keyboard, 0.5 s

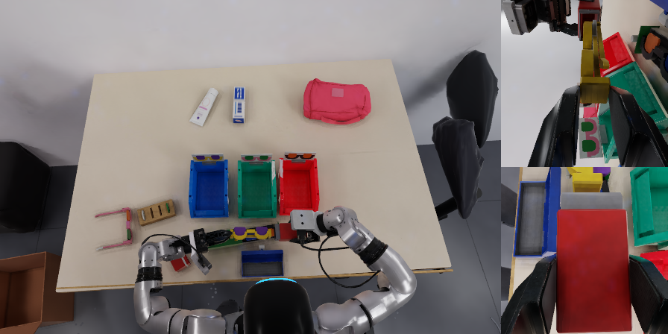R 116 920 213, -67 74 -4, -4 1 100, 45. L -61 912 202, 97 7 25, -7 100 -2, 21. Camera 1035, 0 91 41, 100 0 0

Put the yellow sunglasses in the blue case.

R> d12 f15 e5 x45 L> x21
